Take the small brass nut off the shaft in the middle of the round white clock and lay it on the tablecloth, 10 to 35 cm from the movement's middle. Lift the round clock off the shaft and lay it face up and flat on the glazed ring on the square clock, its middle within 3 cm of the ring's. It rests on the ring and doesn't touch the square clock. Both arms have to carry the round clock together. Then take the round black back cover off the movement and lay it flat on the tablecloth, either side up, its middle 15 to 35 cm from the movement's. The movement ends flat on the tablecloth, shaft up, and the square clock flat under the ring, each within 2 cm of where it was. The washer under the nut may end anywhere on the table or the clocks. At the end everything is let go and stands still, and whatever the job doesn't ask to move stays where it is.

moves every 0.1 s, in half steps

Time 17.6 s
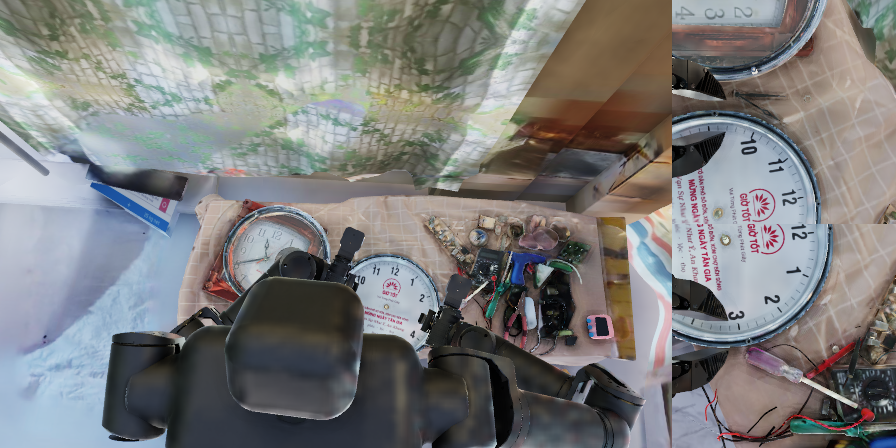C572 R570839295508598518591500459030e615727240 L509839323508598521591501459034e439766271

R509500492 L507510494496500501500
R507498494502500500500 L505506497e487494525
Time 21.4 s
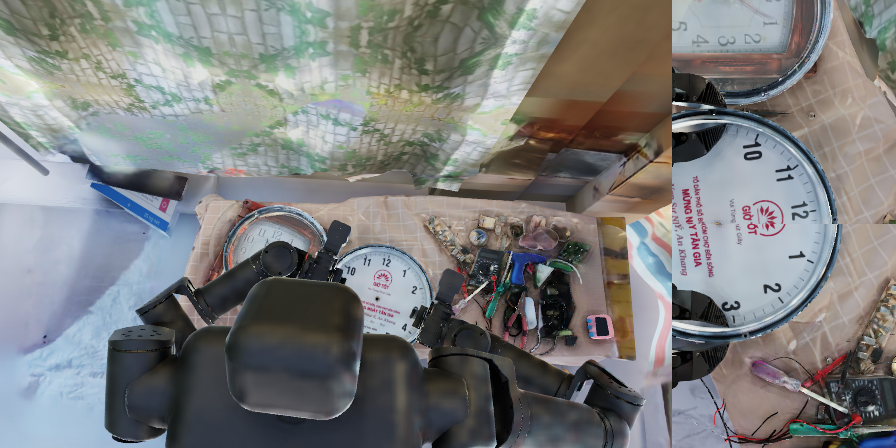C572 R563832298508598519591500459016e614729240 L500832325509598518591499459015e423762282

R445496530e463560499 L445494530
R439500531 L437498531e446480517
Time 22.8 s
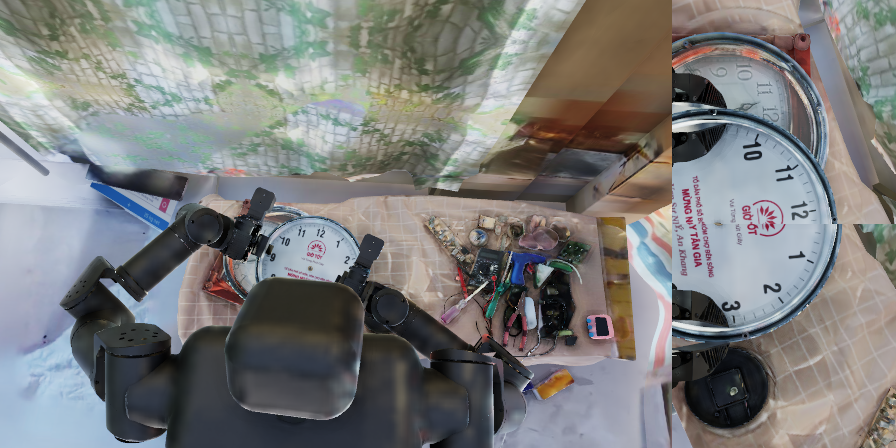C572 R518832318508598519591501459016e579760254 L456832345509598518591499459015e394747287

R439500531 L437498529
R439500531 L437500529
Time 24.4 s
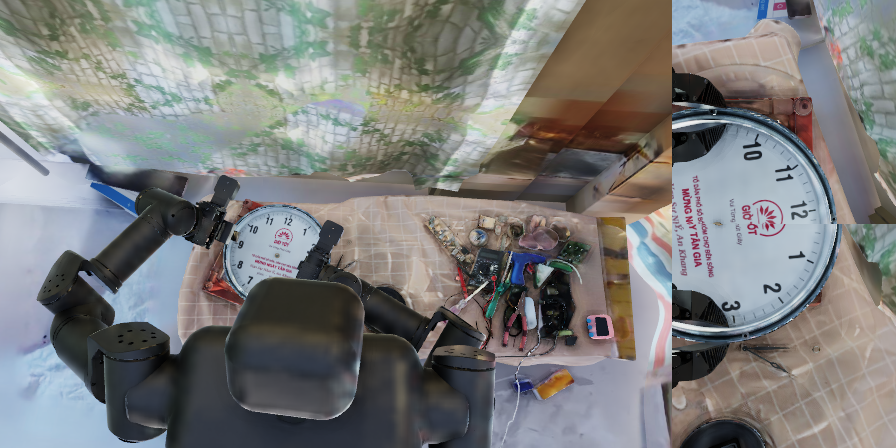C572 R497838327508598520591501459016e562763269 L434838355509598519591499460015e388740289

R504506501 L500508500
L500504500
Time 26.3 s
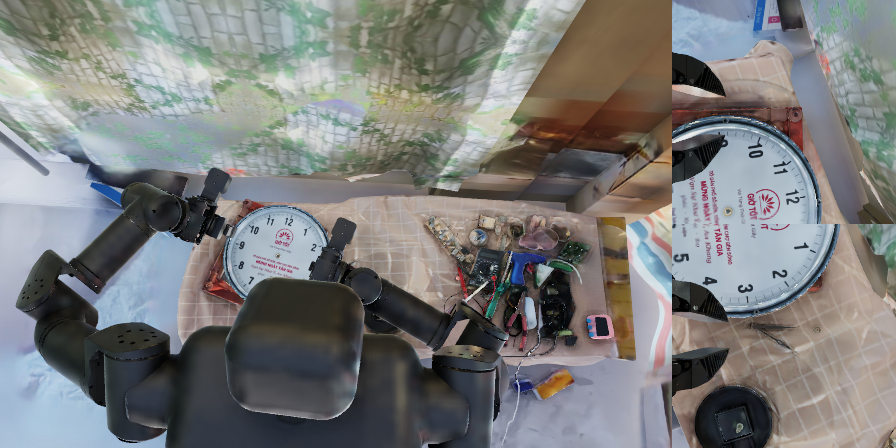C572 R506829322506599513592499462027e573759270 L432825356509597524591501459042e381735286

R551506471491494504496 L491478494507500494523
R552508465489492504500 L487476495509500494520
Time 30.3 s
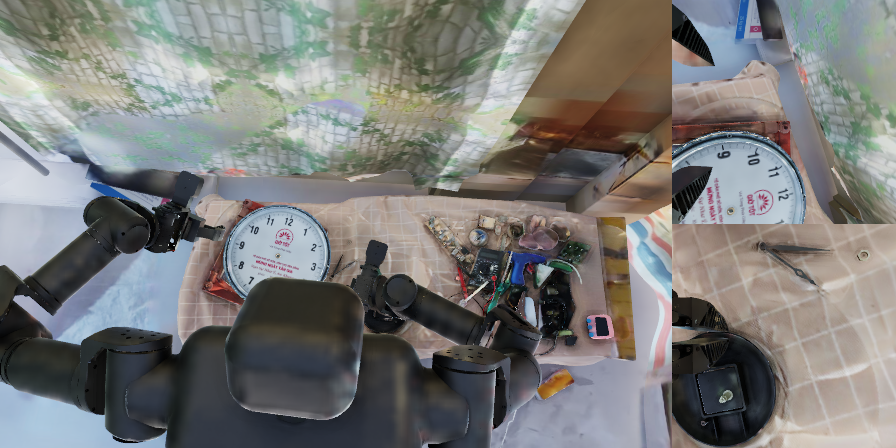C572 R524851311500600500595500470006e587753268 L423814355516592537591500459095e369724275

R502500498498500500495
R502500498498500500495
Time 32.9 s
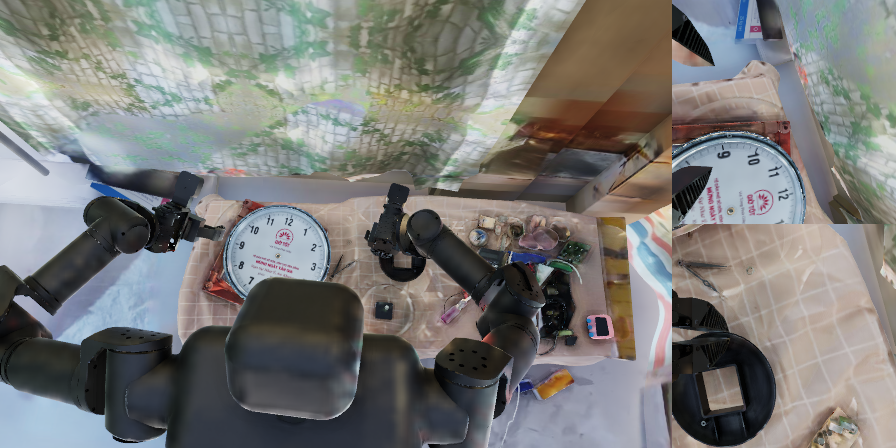C572 R537840345499600500595501470006e584744288 L423814355516592537591500459095e369724275

R518512547
R510518529
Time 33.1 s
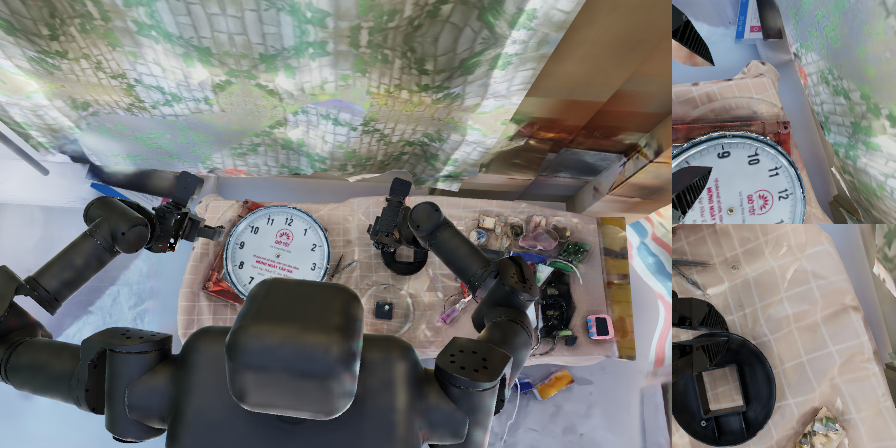C572 R539842349500600500595500470005e582744290 L423814355516592537591500459095e369724275

R506526517
R502526510
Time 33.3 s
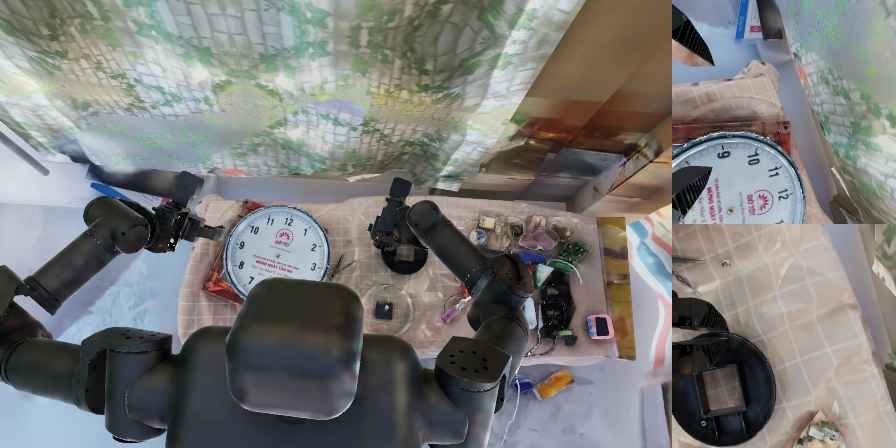C572 R539845350500600500595500470005e580744292 L423814355516592537591500459095e369724275

R502518510
R500514508
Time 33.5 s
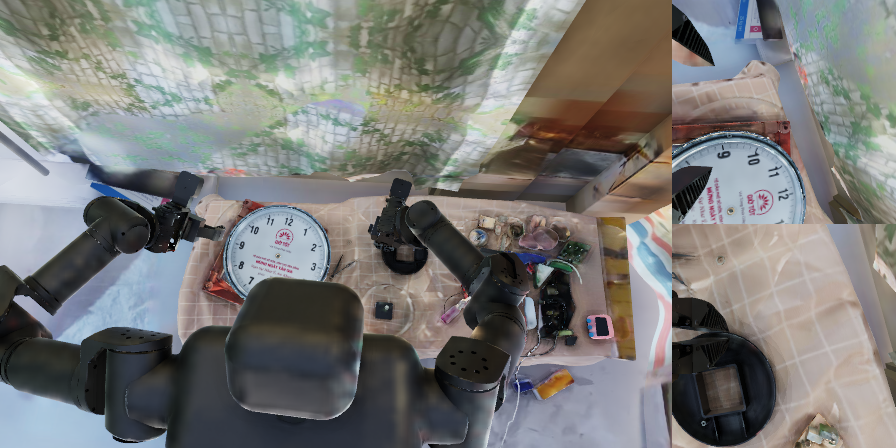C572 R539847350500600500595500470005e578744292 L423814355516592537591500459095e369724275

R499512504
R499510504
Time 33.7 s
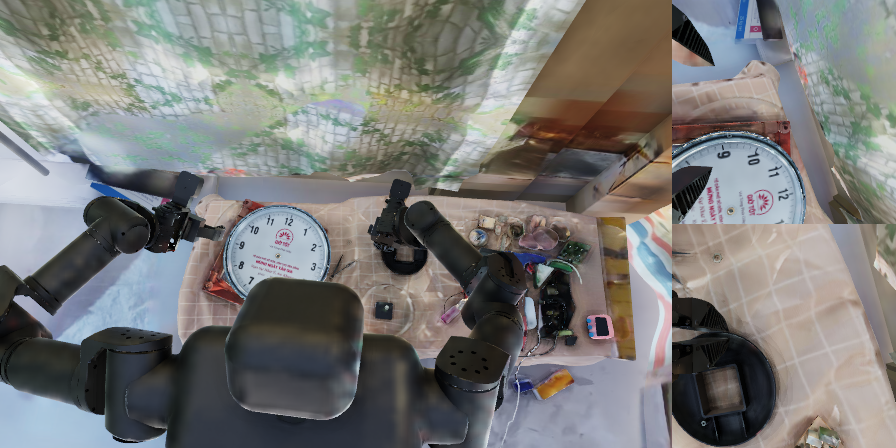C572 R539849350500600500595500470005e577744293 L423814355516592537591500459095e369724275

R499508504
R499508504
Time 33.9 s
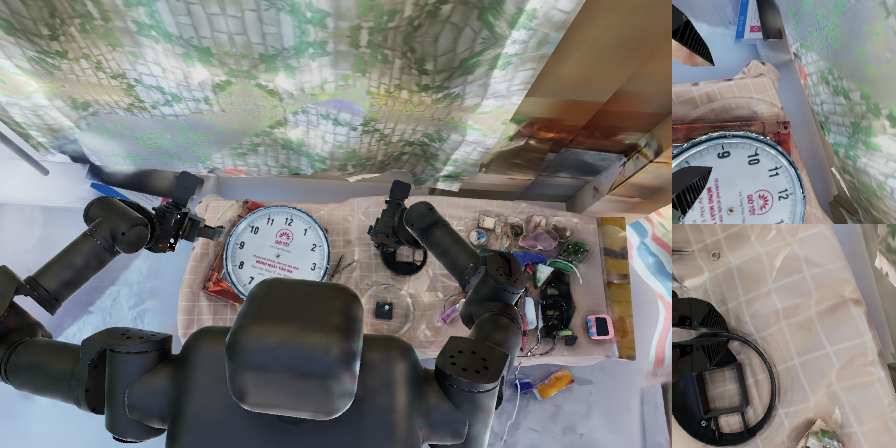C572 R539850350500600500595500470005e577744293 L423814355516592537591500459095e369724275

R499508504
R497504505
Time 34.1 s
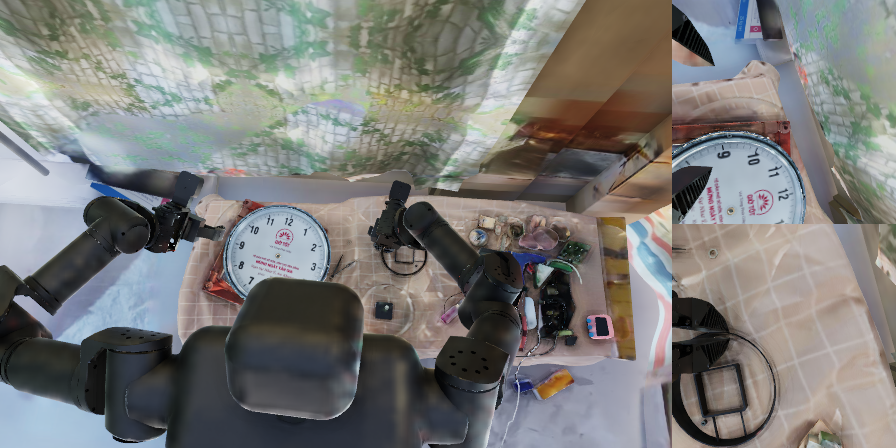C572 R539851350500600500595500470005e576745293 L423814355516592537591500459095e369724275

R497500505
hold
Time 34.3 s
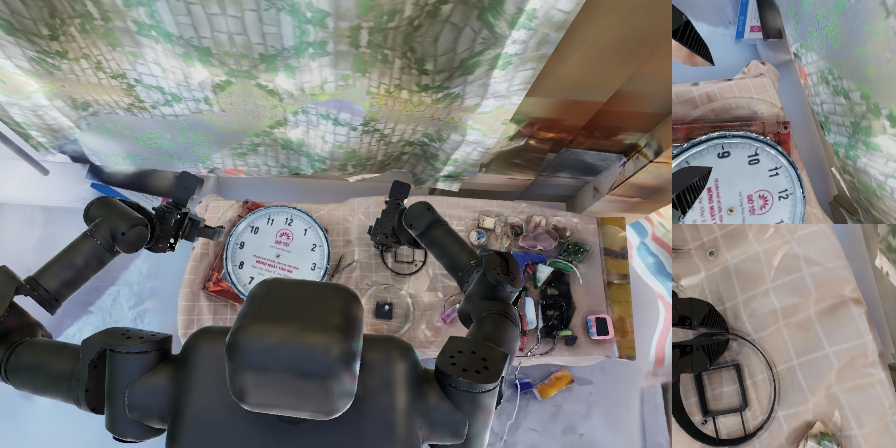C572 R539851350500600500595500470005e576745293 L423814355516592537591500459095e369724275

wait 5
R498498502500500500517
R498498502500500500517
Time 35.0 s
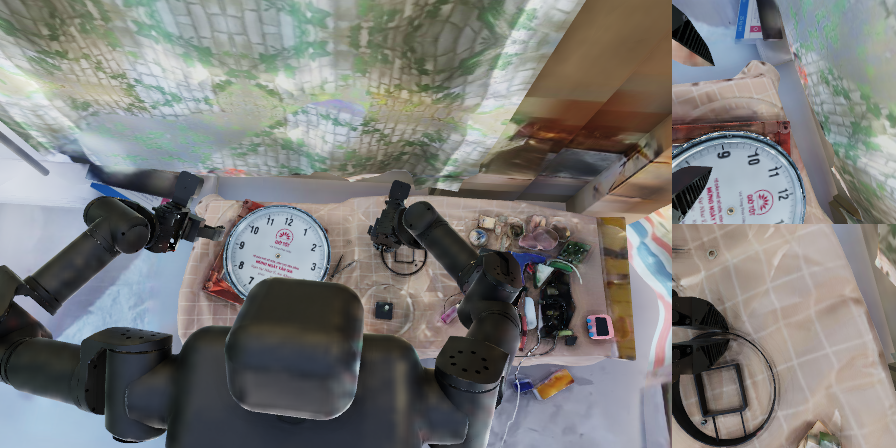C572 R539851350500600500595500470011e576745293 L423814355516592537591500459095e369724275

R498498502500500500514
R496498503500500500506
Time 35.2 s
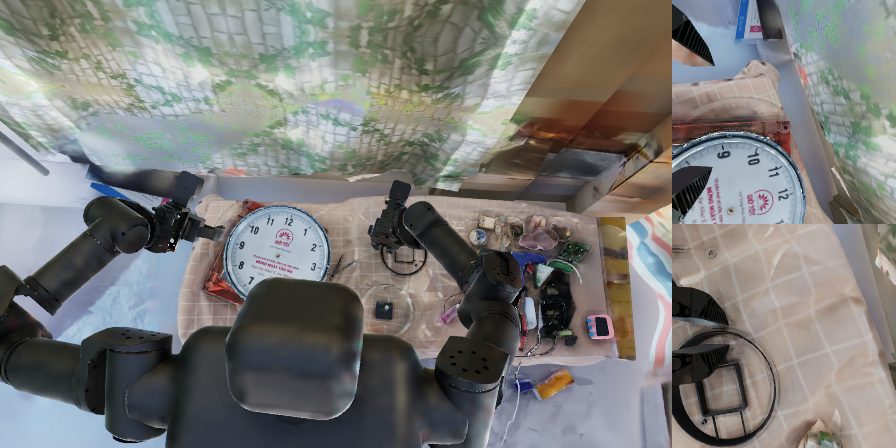C572 R539851350500600500595500470020e576745293 L423814355516592537591500459095e369724275

R496498503
hold
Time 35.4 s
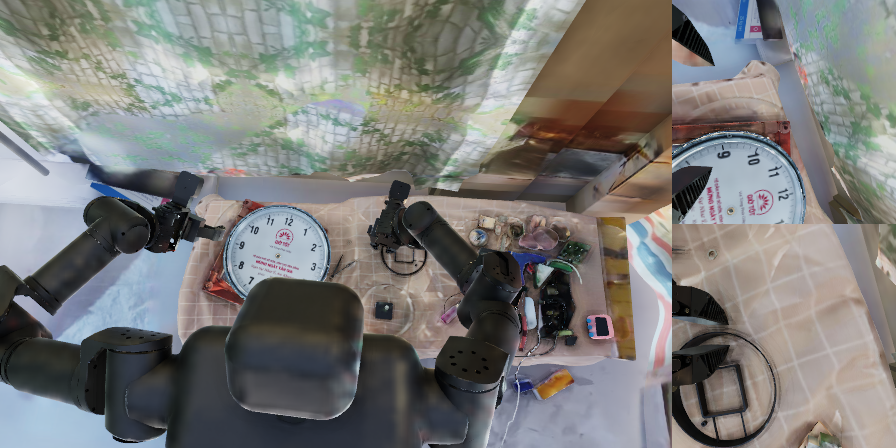C572 R539851350500600500595500470021e576745293 L423814355516592537591500459095e369724275

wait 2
R500480502
R500462502
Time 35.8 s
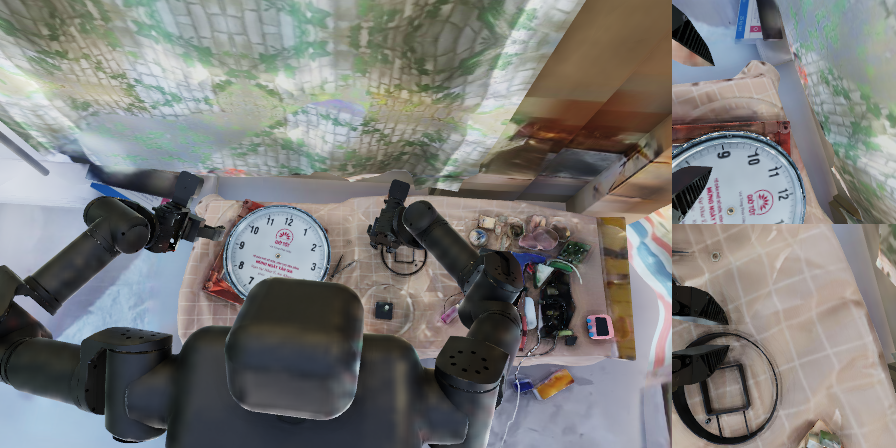C572 R539849350500600499595500470021e577744293 L423814355516592537591500459095e369724275

R500444502
R499436496
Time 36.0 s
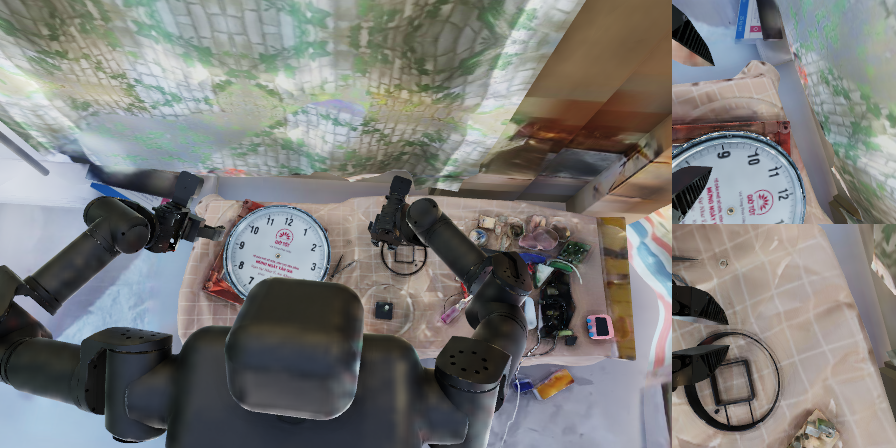C572 R539843350501600499595499470021e581743292 L423814355516592537591500459095e369724275

R501440485506500499521
R501448477510500498521
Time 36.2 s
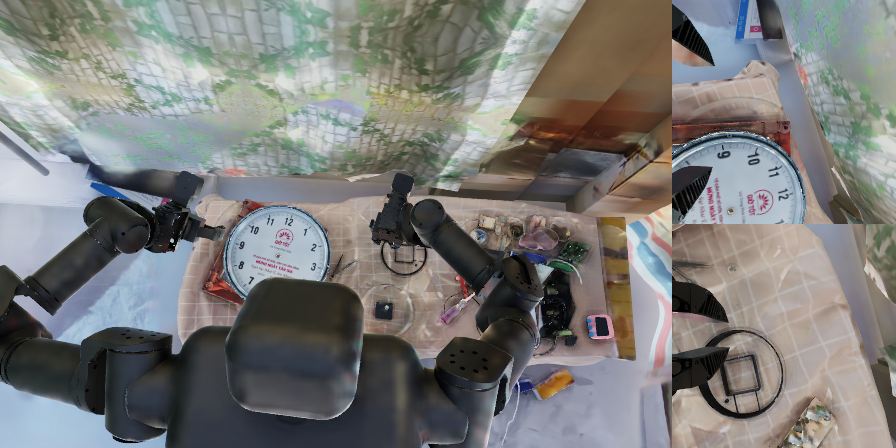C572 R540837349502600502595499469031e585742289 L423814355516592537591500459095e369724275

R499452467510498500535
R499452467510498500525
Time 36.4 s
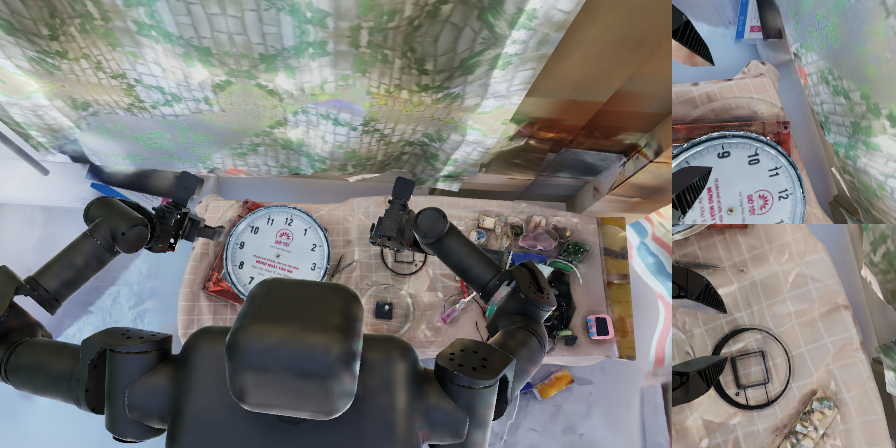C572 R540832346502600506595500470050e590742285 L423814355516592537591500459095e369724275

R503452467510500498535
R501452467510500498525
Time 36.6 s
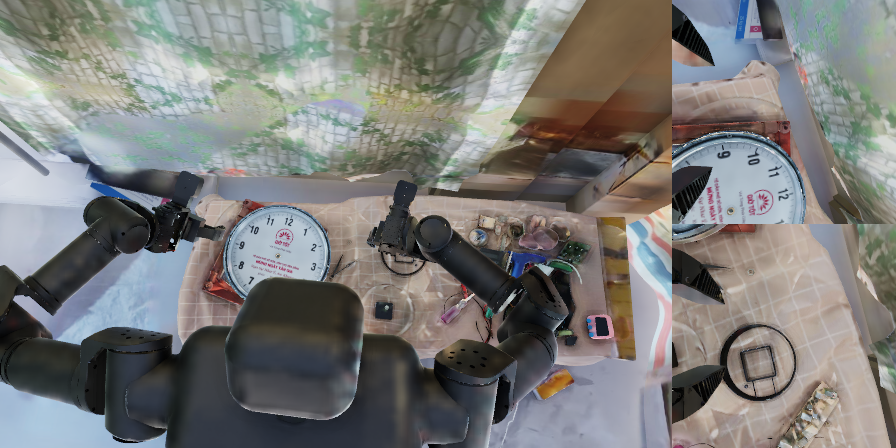C572 R540827342503600509595500470069e594741281 L423814355516592537591500459095e369724275

R502458471508498498530
R501462475508498498520
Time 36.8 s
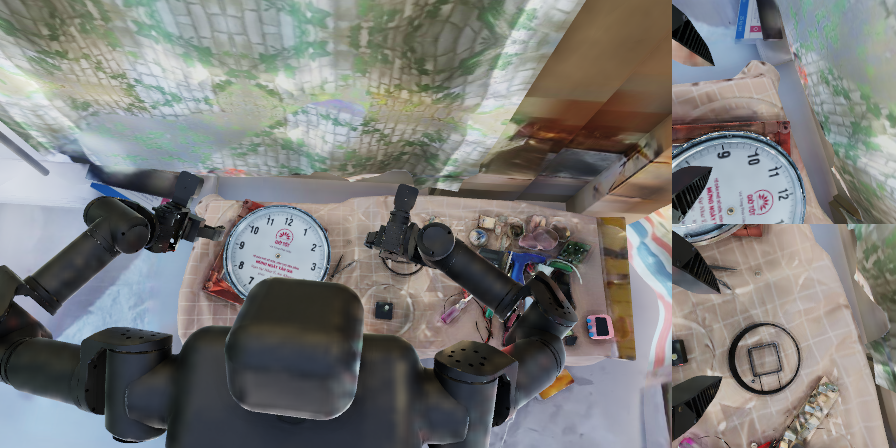C572 R541823340504599512595500470085e597740278 L423814355516592537591500459095e369724275

R502478487504500499512
R501494496502500500505
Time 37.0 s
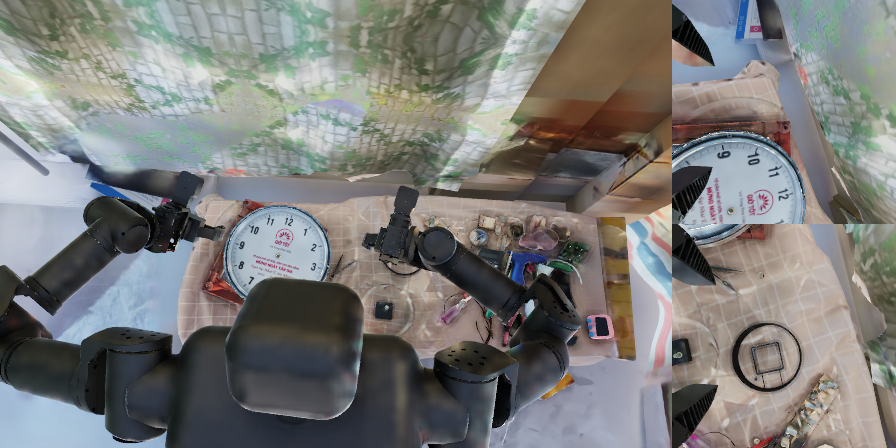C572 R540821339504599513596500471094e598740277 L423814355516592537591500459095e369724275

hold
hold
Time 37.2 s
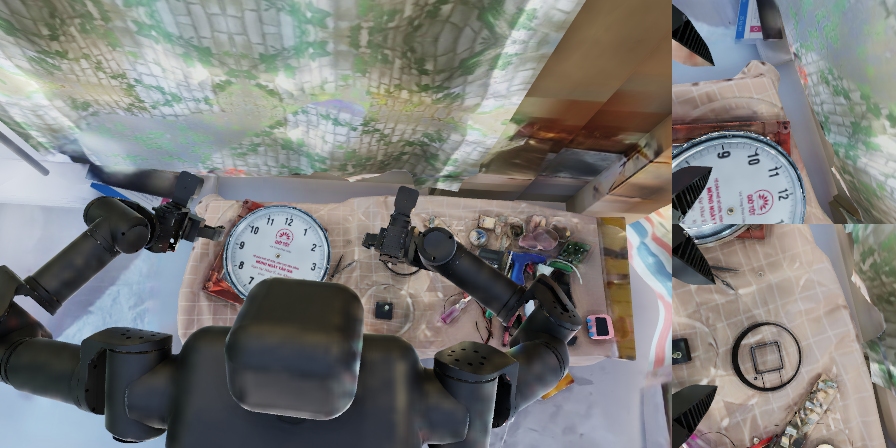C572 R541821339504599513596500470094e598740277 L423814355516592537591500459095e369724275

hold
hold
hold
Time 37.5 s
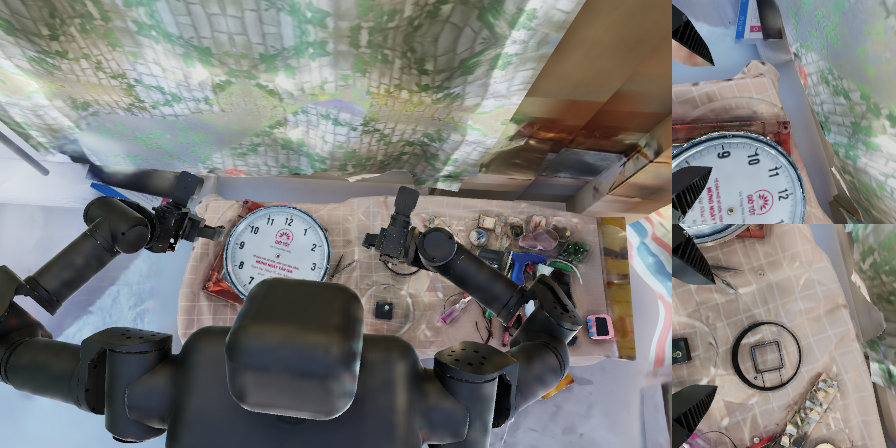C572 R541821339504599513596500470094e598740277 L423814355516592537591500459095e369724275

hold
hold
